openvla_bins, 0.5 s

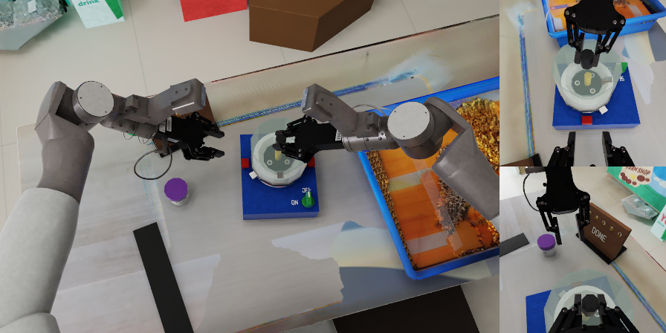R 60 -50 892, -80 4 60, 22 -91 35, 20. L -63 -45 898, 77 22 60, 2 93 -36, 33. Camera 985, 0 -36 -93

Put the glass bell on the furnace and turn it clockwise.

128 131 136 128 128 128 0 128 128 128 128 128 128 122
